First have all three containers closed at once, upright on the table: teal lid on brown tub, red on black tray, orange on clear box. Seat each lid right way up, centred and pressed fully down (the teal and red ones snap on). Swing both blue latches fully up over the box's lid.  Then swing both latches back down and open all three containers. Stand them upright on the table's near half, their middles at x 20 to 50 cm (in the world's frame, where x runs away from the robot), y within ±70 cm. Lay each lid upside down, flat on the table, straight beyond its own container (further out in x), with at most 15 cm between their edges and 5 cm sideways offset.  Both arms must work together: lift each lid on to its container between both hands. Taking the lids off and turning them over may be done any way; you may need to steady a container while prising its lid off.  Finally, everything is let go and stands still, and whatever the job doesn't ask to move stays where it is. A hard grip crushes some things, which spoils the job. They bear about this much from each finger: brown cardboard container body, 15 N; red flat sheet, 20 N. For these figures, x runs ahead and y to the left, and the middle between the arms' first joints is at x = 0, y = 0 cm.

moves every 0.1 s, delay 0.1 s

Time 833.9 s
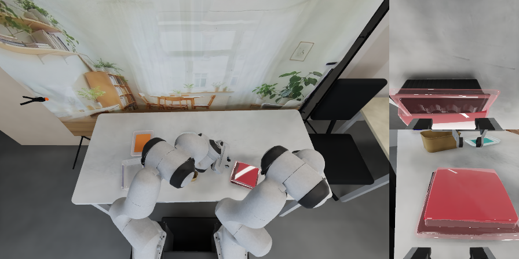C556 R600794353433570524535500594031e577658311 L551794383567570477533500594033e473671330

L500502502
L500502501
L500502501
R498515502501500503500 L501516502499501496500
R498527503502500506500 L503528503498501493500
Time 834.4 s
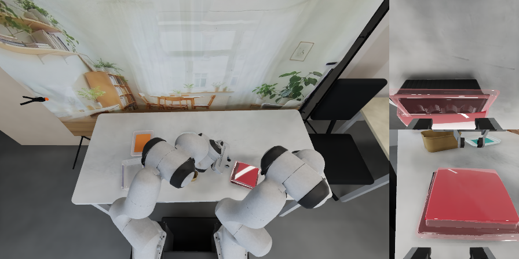C556 R600794353433570524534500594031e577658311 L551794383567570477533500594033e473672330

R498532503502500508500 L503531503497501492500
R499536505502501509500 L505533504497501490500
R502534507503501509500 L506528504498501490500
R503530508503502508500 L507523504499501490500
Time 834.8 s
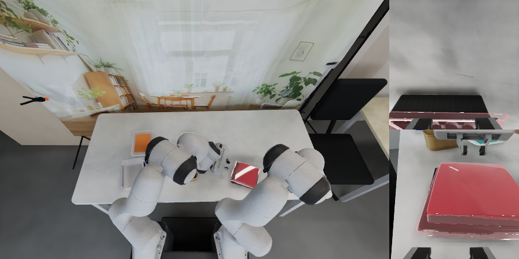C556 R598801352430567524533500594031e581662315 L551803383569568474533502594033e475677335

R504524509503502508500 L507515504499501491500
R503519509503502506500 L507511503500501492500
R502515509503502505500 L507509503500500493500
R501513509502502504500 L506508502500500493500
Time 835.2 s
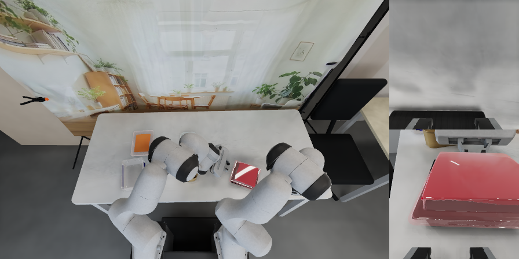C556 R598807352428564525533501594031e585667319 L551809383571565473534502594033e476682338

R499512510502502504500 L507507501500500494500
R498512510502502504500 L508506500501500494500
R496513510502501504500 L509505500501500494500
R497512509502501503500 L508504500501500494500
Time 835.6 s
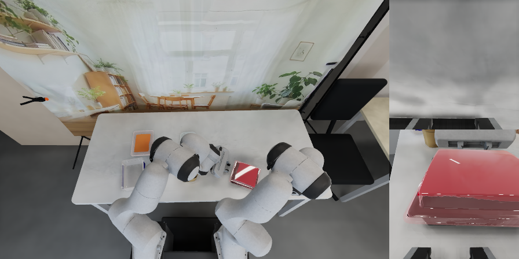C556 R597809353427564525533501594031e587668320 L553811383572564473534502594033e477684339

R499510509502502503500 L506502501501500495500
R501508508502502502500 L504501502501500495500
R503507508502502502500 L503500502501500495500
R503507508502502502500 L503499502501500495500
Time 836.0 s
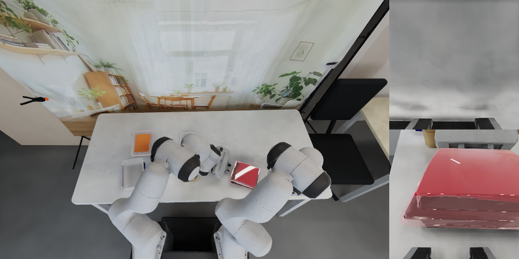C556 R596810353426563525533501594031e587669321 L554812383572564473534502594033e478685340

R503507507501502502500 L503499501501500495500
R502507507501502502500 L502499501501500495500
R502507507501502502500 L502499501501500495500
R502507507501502502500 L502499501501500495500
R502507507501502502500 L502499501501500495500
R502507507501502502500 L502499501501500495500
R502506506 L502499501501500496500
R502505504
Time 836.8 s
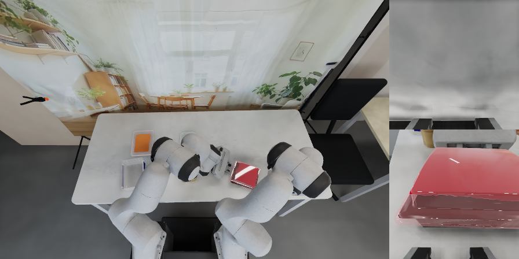C556 R596811354426562526534501594031e588670321 L554812383573563473534501594033e478686340

R502503502
hold
hold
R500498501
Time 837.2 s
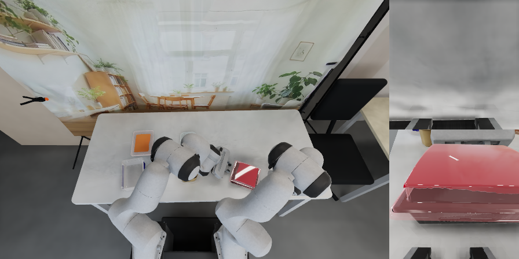C556 R597812355426562526534501594031e589671322 L554812383574562473534499594033e478686340

R500498501
R500498500
R499498500
R499498500
R499498500
R499498500
R499498500
R499498500
hold
R494498502 L505500498
R489498504 L511500496
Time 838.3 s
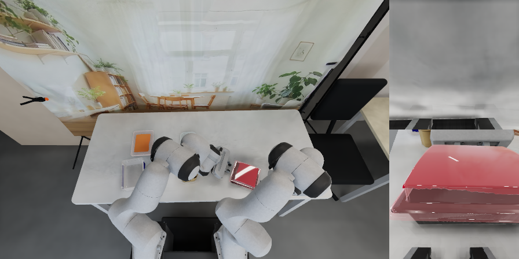C556 R597812355426561527535500594031e589671322 L555812383575561473534499594033e478686340

R484498505 L515500494
R481497504 L518500494
R485498502 L513501496
R486497501 L512502497
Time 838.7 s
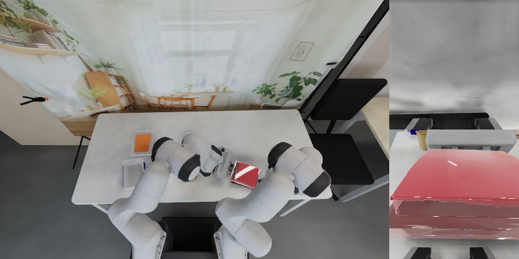C556 R593812357425560528535500594031e589671323 L558811381576559472535499594033e478686340

R487497501 L511502497500499503500
R487497501499499497500 L511502497500499503500
R490497499499499497500 L509502498500498503500
R488497500499499497500 L510502497500498503500
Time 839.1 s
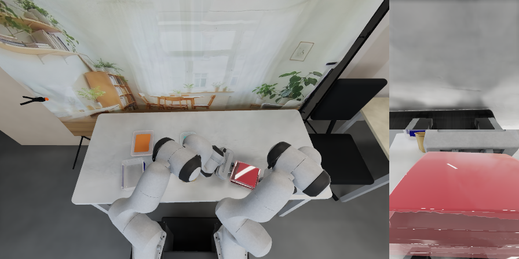C556 R591812358424559529535500593031e588671323 L561811381576559472535499594033e479687340

R485497501499499497500 L513502495500499503500
R482497501499499497500 L515502494500499504500
R480496502498498498500 L517502493500499504500
R480496501498498498500 L517502493500499503500
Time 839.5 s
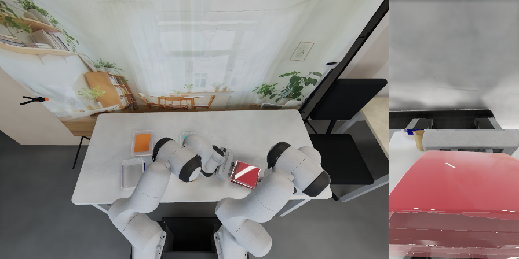C556 R592812359426560530537499593031e588671323 L561811381576559473535498594033e479687340

R480496501498497499500 L516502492499499503500
R479496501498497499500 L516502492499499503500
R479496501498497499500 L516502491499499503500
R479496501498497499500 L516502491499499503500
R479496501498497500500 L516502491499499503500
